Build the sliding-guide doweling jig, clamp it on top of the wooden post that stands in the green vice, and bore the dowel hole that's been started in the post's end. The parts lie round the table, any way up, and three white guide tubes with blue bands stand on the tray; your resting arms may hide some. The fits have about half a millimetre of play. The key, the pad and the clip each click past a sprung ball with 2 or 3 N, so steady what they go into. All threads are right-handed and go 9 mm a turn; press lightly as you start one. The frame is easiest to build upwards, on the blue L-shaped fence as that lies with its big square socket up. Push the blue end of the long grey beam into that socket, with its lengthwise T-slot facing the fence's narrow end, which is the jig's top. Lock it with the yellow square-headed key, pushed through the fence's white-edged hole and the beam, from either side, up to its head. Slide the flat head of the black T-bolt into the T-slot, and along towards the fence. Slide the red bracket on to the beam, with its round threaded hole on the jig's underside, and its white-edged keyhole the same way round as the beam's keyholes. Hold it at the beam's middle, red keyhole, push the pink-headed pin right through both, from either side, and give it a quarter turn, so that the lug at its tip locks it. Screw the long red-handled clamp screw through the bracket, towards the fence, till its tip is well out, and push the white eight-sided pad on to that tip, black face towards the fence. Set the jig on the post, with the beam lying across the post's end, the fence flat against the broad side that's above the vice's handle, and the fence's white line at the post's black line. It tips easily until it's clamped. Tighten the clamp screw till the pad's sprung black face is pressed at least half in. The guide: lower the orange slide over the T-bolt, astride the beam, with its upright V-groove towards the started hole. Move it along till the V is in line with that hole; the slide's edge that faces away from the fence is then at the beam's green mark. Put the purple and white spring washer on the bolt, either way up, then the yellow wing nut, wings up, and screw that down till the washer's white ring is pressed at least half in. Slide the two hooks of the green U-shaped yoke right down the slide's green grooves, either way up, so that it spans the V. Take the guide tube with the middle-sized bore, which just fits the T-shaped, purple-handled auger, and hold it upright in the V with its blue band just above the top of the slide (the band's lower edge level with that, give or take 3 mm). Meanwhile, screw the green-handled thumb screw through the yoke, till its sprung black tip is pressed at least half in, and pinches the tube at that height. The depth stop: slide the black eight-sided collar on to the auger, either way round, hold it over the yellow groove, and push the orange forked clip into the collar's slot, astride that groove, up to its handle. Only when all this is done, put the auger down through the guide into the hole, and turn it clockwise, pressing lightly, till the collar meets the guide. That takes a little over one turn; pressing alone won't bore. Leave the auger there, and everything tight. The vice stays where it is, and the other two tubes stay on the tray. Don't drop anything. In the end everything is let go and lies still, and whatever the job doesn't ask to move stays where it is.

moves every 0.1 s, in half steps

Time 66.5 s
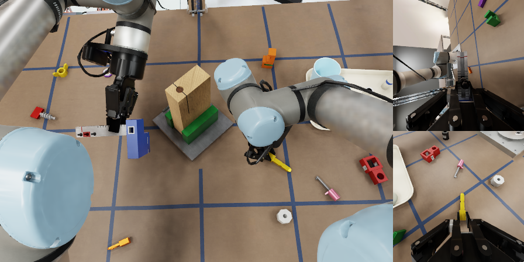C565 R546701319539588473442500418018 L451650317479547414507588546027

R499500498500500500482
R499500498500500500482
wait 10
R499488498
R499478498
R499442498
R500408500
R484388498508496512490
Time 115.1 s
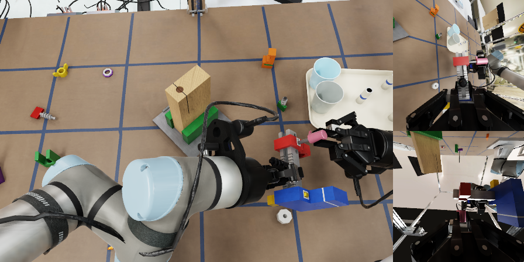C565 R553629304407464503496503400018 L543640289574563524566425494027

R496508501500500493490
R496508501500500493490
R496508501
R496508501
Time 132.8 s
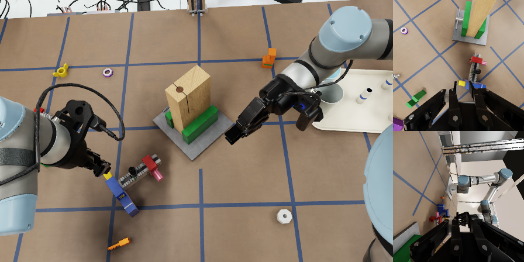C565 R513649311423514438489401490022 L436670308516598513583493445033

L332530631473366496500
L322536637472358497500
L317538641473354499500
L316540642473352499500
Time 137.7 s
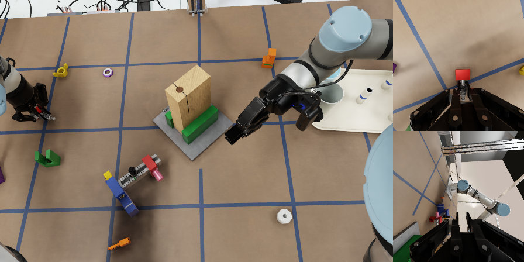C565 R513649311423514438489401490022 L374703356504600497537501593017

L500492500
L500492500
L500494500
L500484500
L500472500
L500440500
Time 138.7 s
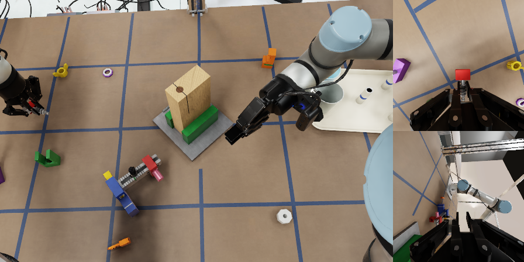C565 R513649311423514438489401490022 L375691356504600498539501592017

L588412463506550501490
L629424441508566502490
L659434425508578502490
L680438414508586502490
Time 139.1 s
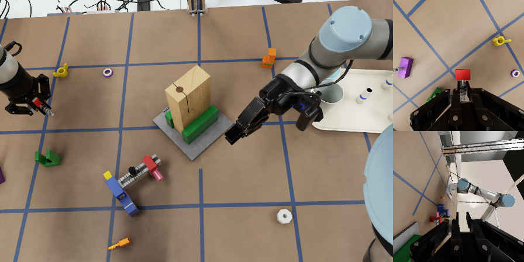C565 R513649311423514438489401490022 L389682350503600499561499579017

L693442408510592501490
L699444406510596501490
L703444404510596501490
L703444404511598502490
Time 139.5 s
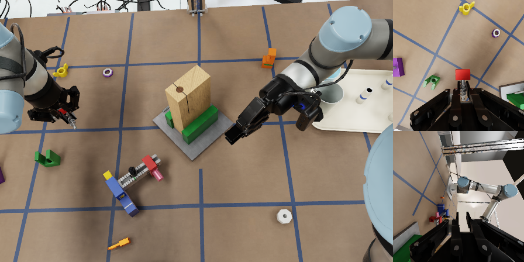C565 R513649311423514438489401490022 L412675339503600502587496550017

L704444403511598502490
L703444401511598502490
L705446400510596501490
L705446400510596501490
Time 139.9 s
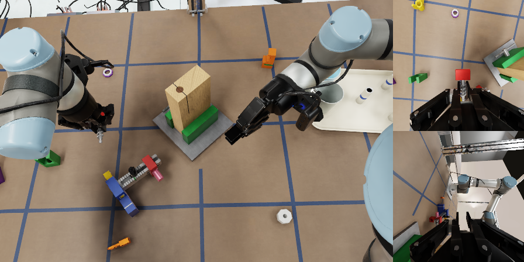C565 R513649311423514438489401490022 L437669327504600505599495511017

L705446400510596501490
L705446400510598501490
L704444398510598501490
L704444398511598502490
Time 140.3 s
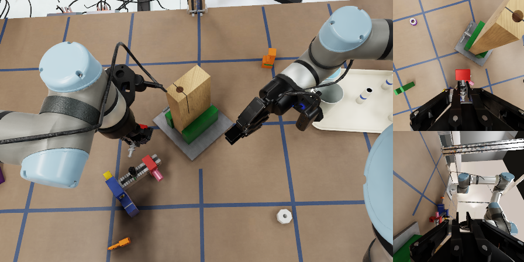C565 R513649311423514438489401490022 L462663316506600507596496471017

L705442400513598501490
L693444408512592499490
L682448413512586499490
L649456428509570499490
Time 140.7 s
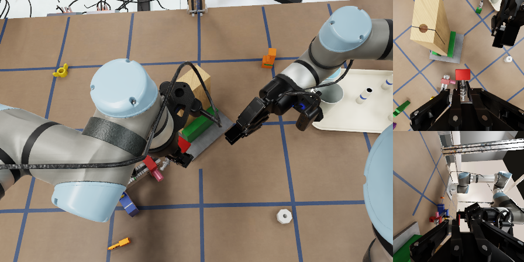C565 R513649311423514438489401490022 L485656305509599509578498437017

L620466442507556500490
L580478461504538499490
L548486475503522501490
L526490488503512501490
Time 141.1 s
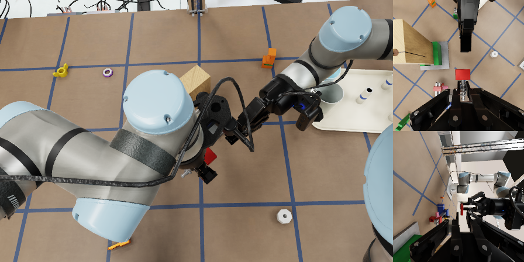C565 R513649311423514438489401490022 L496653299511599509565500424017

L513494494501506502490
L506496498
L504496499
L503496501
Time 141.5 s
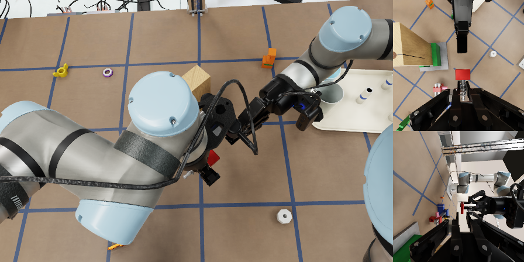C565 R513649311423514438489401490022 L497653298510599509564500423017

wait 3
R486500490497498502500
R473502477493498504500
R453504459490496507500
R436506444488496508500
R436506444492498506500
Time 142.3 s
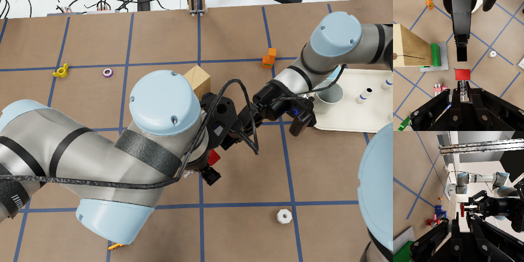C565 R509650307424511436492401493022 L498653299510599509563501423017

R441506448493498504500
R455504461
R468502471
R481500482500500500477
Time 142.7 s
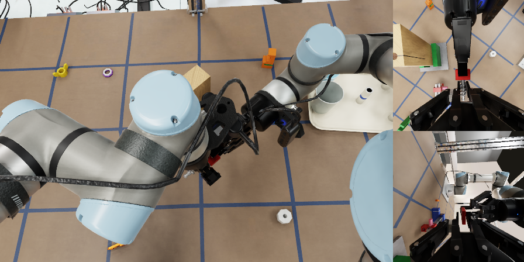C565 R503651302424508435493400496022 L498653299510599509563501423017

R489498491500500500477
R494498494502500499477
R496498498
R498498497502500499489
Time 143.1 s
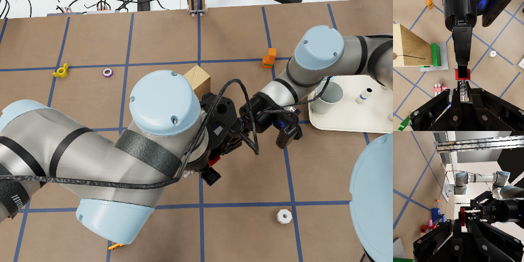C565 R502651301424508436493400496011 L498653298510599509563501423017

R498498497500500500489
R499498498500500500489
hold
hold
hold
hold
R499498498
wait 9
L500500500501500497514
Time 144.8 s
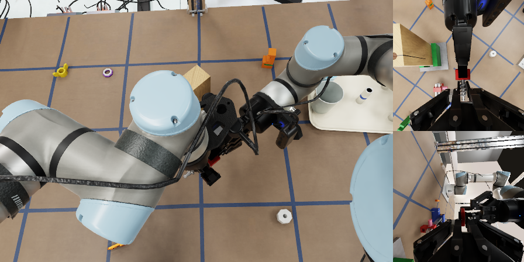C565 R502651301424508436493400495011 L498653298510599509563501423017

L500500500501500497512
L500500500501500497512
L500500500500500500512
L500500500500500500510
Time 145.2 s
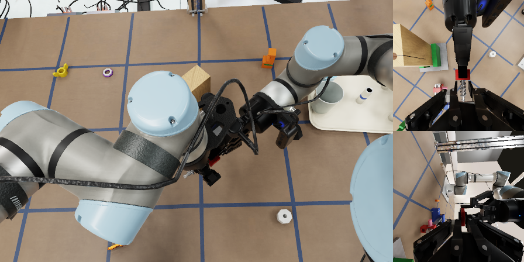C565 R502651301424508436493400495011 L498653299511599509563500423029

hold
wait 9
L500488500
L499476498
L495452496
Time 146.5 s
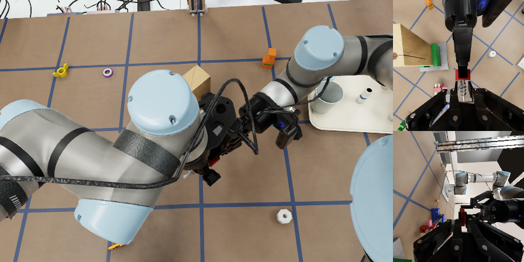C565 R502650301424508436493400496011 L497652298511599509563500423028

L493430493
L482430495498500501513
L473436499498500504513
R500502500516498513490 L454468507494500506514
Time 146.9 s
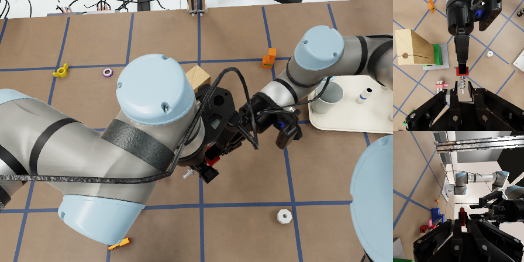C565 R502650301424508436493400495011 L496644298510599508563500423032

R503504501531496525490 L438496515492500510514
R506506501564494553490 L415534523488500515506
R510508501591492576490 L397564530484500520500
R513510501614490595490 L374598538481500525500
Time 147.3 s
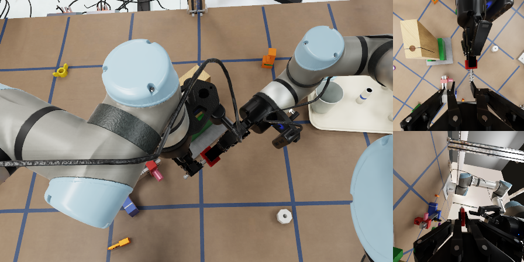C565 R502651301424509436512405473011 L487647300504600504563500423042

R516510502628488607490 L355624541476500528500
R516512502636488614490 L348634543476500528500
R517512501640486616490 L347638541474502529500
R518512502643486618490 L372628532479502523500
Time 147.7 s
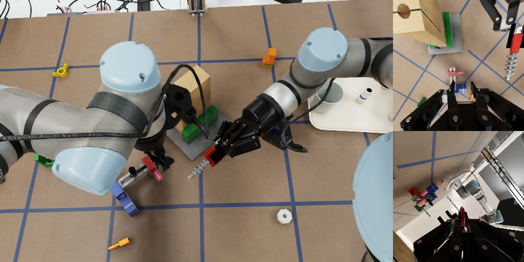C565 R504652301423509437549444433011 L469662306493600494563500423042

R518512502648486622490 L397614523483502518500
R518514502652488625490 L430592513489500512500
R518514502656488627490 L456574505493500507500
R518514502658488630490 L474550501
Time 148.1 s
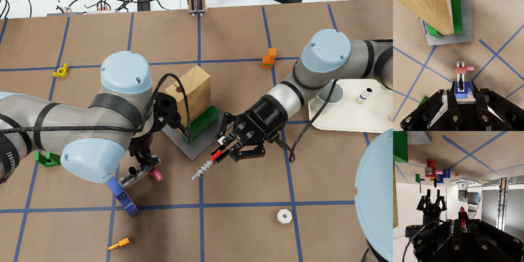C565 R506653301422508438563511423011 L460673308486598489563500422042

R518514502662488632490 L487532499
R518514502666486635490 L492518498
R520514501670486637490 L496510498
R520514501675486641490 L497506499
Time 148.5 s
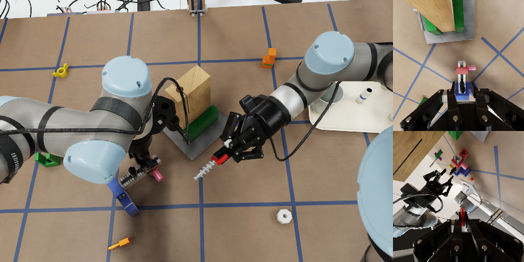C565 R507654302421508439546573450011 L459676308486598488563500422042

R520514501679486643490 L497504499
R521514503681486646490
R521516503685488648490
R523516502689488651490
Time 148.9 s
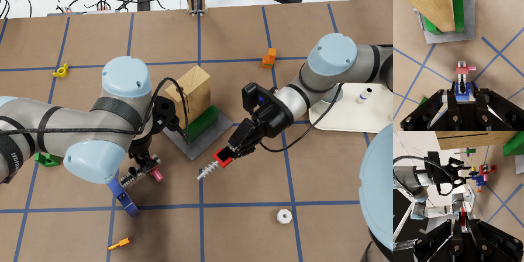C565 R509655302421506439508600500011 L459676308486598488563500422042

R523516502693488653490
R523516502698488657490
R523516502702488659490
R524516501705488661490
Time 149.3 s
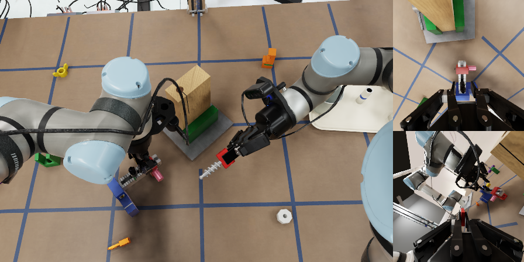C565 R511656302421505439466579551011 L458676308486598488563500422042

R524516501709488664490
R524516501713488666490
R526518502717488668490
R526518502721488670490
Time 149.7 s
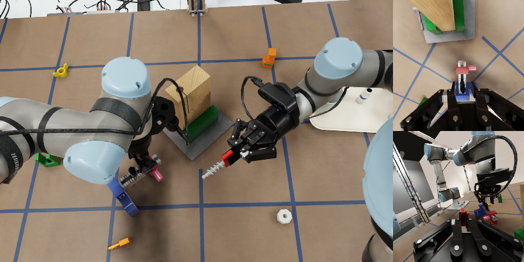C565 R512657302421504439441520578011 L458677308486598488563500422042

R526518502726488674490
R526518502730490676490
R526518502734490679490
R527518501738490681490
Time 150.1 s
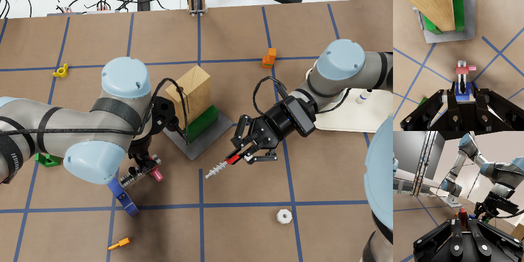C565 R514658302421504439445452569011 L458677308486598488563500422042

R527520501741490683490
R527520501745490685490
R528520503749490687490
R528520503745490685490
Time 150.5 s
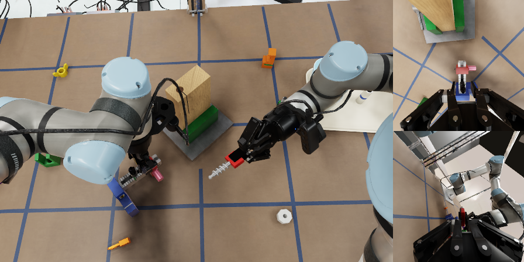C565 R516659302420504440476407526011 L458677308486598488563500422042

R527520501743492682490
R526518502720492666490
R523516502700494650490
R518514502668494626490
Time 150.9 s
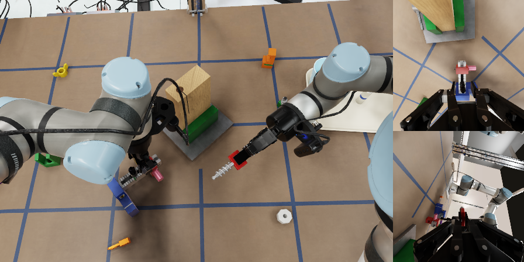C565 R518661302420504440517406471011 L458677308486598488563500422042

R516512502635496602490
R513510501602496578490
R508508502571498553490
R506504501540500531490
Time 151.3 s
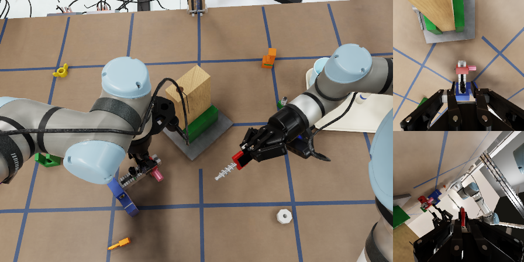C565 R519662303420504441545439435011 L458676308486598488563500422042

R503502501520500516490
R502502499509500506490
hold
hold
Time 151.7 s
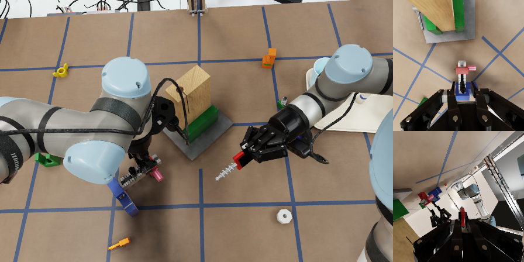C565 R519662302420504441548445431011 L458676308486598488563500422042

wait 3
L498516497
L495532496
L492560491503500501500
L487582487
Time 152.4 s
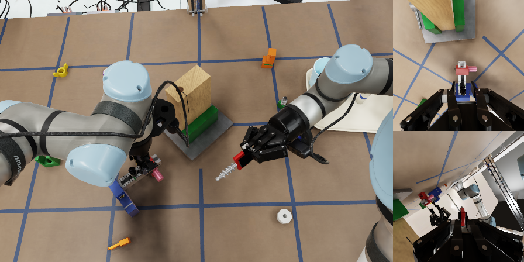C565 R519662302420504441548445431011 L458680307486598489563500422042

L485582488
L486576490
L489556491
L491540494
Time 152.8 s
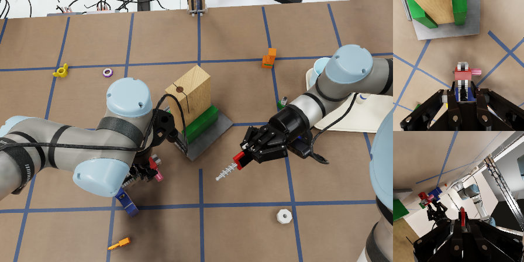C565 R519662302420504441548445431011 L457688306486598490563501422042

L494526494498500501460
L495516496498500501460
L498510497498500501460
L498506497
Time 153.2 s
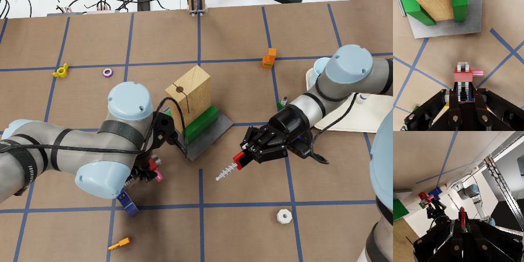C565 R519662302420504441548445431011 L456691306485598489563501422029

L499504498500500500468
L499504498500500500473
L499504498500500500473
L499504498500500500473
L498504497
L498504497
L498502497
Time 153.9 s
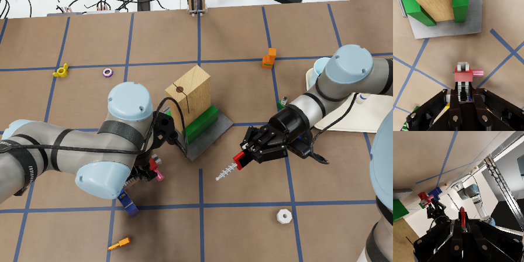C565 R519662302420504441548445431011 L456691306486598490563501422027

L498502497
L498502497
L498504497
L498504497
L498504497
L498504497
L498502497
L498502497
L498504497
L498504497
L498504497
L498494497
L498484497
L499456496
L502430496499500498490
L522410486496502493490
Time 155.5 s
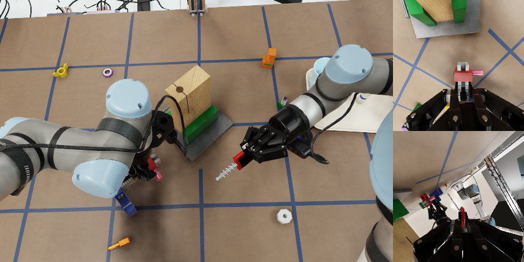C565 R519662302420504441548445431011 L456687306486598489563500422027

L542400472494502487490
L577394449490504481490
L605390430487504477490
L628388415485504474490
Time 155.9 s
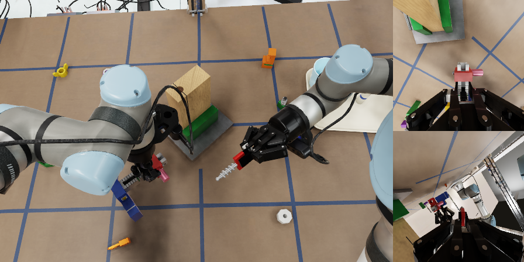C565 R519662302420504441548445431011 L464675301492599485562493422027

L643386405483504471490
L642392406484504472490
L634398409484504472490
L609416425486504478490
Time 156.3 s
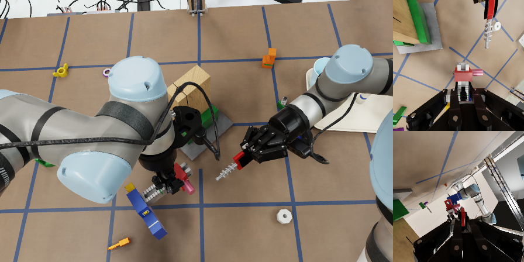C565 R519662302420504441548445431011 L481662290503598478559481421027

L586434441489504483490
L556456461493502490490
L533472478496502493490
L518484488
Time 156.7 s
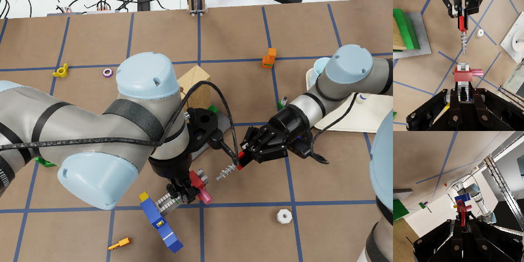C565 R519662302420504441548445431011 L489656284508596474557475422027

L508490494
L503494498
L502496499
hold
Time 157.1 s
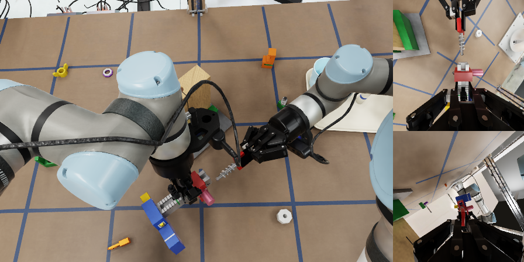C565 R519662302420504441548445431011 L490655283509596474556474422027

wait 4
R496500498
R494500494
R488500489500502500490
R481502482
R475500476500504500490
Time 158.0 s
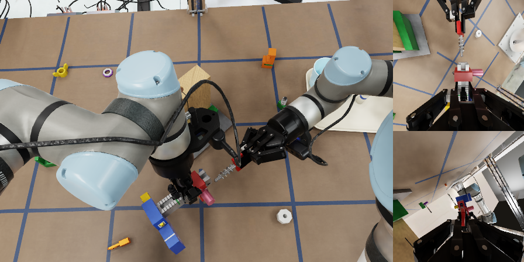C565 R518662301419504441548445431011 L490655283509596474556474421027

R470500472500506500490
R470500472
R471500474
R477500479
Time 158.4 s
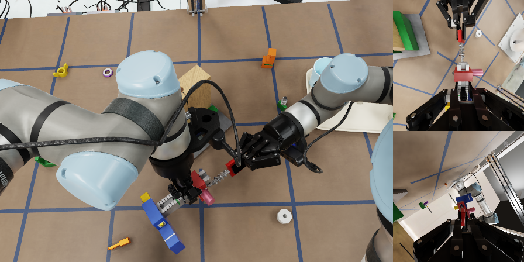C565 R515662298418504443546445430011 L490655284509596474556474421027

R482500483500502500490
R488500489
R493500493
R497500495
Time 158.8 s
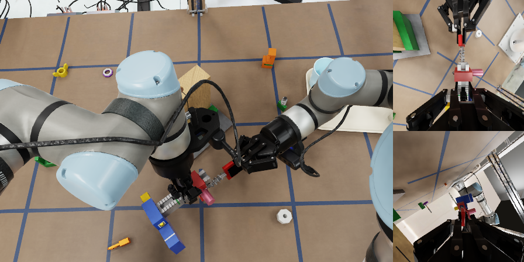C565 R513662297418504443546445430011 L490655284509596474556474421027

hold
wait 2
R497498499
R496498498
R496500498
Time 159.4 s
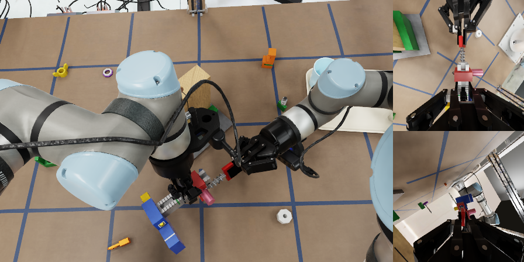C565 R513662296418504444546445430011 L490655284509596474556474421027

R495500496
R495500496
R493500497
R493500497
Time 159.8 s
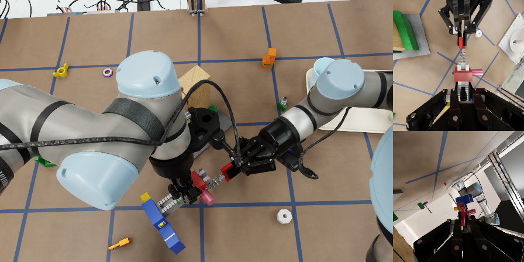C565 R512662296418504444546445430011 L490655284509596474556474422027

R494500499
R496500498
R495500496
R496500498
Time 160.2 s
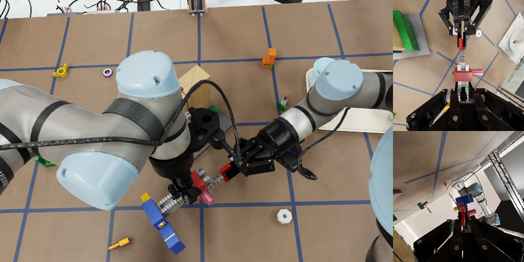C565 R511662295418504444546445430011 L490655283509596474556474422027

R495500496
R493500497
R494500499
R493502497
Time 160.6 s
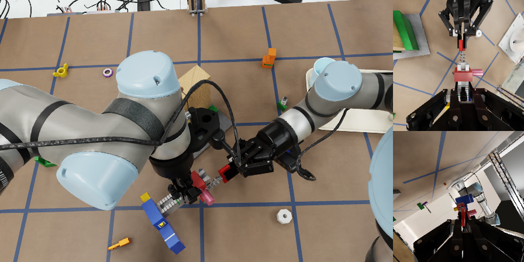C565 R511662295418504444546445430011 L490655283509596474556474422027

R493502497
R496500498
R495500496
R495500496
R495500496
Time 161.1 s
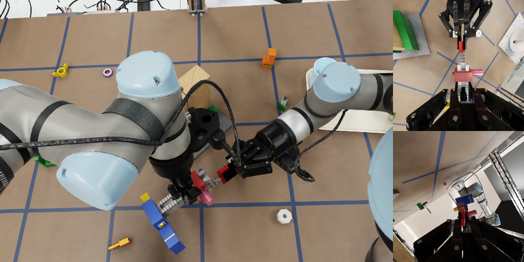C565 R510663294418504444546445430011 L490655283509596474556474422027

R500500500
R500500500
hold
hold
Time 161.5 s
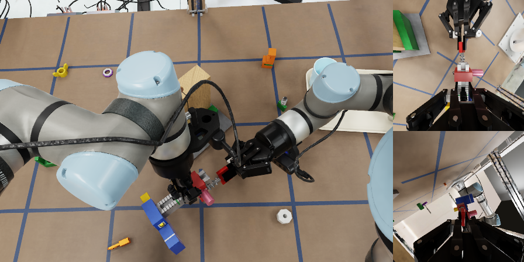C565 R510663294417504444546445430011 L490655283509596474556474422027

hold
R500500500
R499500498500502500490
hold
R496500498
R496500498
R496500498
R495500496
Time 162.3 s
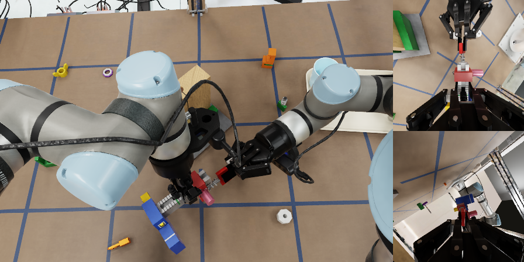C565 R509663294417504444545445429011 L490655283509596474556474422027

R495500496
R493500497
R493500497
R496500498
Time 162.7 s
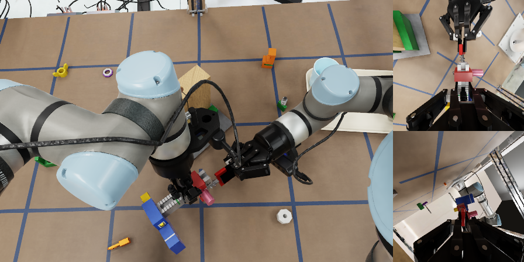C565 R509663293417504444545445429011 L490655283509596474556474422027

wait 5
R499500498
R497500499
R496500498
R496500498
R496500498
